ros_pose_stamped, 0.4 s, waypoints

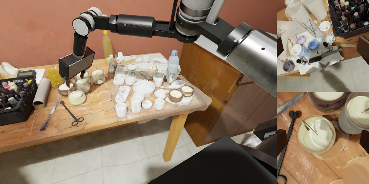R 728 5 135, 38 28 -88, 58 -81 0, 74. L 537 444 403, 77 0 -64, -33 -86 -40, 74. Base. Head -27 40. Camera 122 -27 505, 68 -35 -65, -45 -89 0
right_pose: {position: {x: 0.7276, y: 0.0050, z: 0.1350}, orientation: {x: -0.924, y: -0.295, z: -0.232, w: 0.075}}
right_gripper: {position: 0.0740}
left_pose: {position: {x: 0.5371, y: 0.4440, z: 0.4031}, orientation: {x: -0.874, y: 0.240, z: -0.407, w: 0.114}}
left_gripper: {position: 0.0740}
base: {forward: 0.0000, left: 0.0000, turn_left: 0.000}
head: {pan: -0.471, tilt: 0.698}

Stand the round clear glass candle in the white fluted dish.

right_pose: {position: {x: 0.7260, y: 0.0194, z: 0.1350}, orientation: {x: -0.923, y: -0.296, z: -0.232, w: 0.075}}
left_pose: {position: {x: 0.5370, y: 0.4440, z: 0.4034}, orientation: {x: -0.874, y: 0.240, z: -0.407, w: 0.114}}
base: {forward: 0.0000, left: 0.0000, turn_left: 0.002}
head: {pan: -0.464, tilt: 0.697}
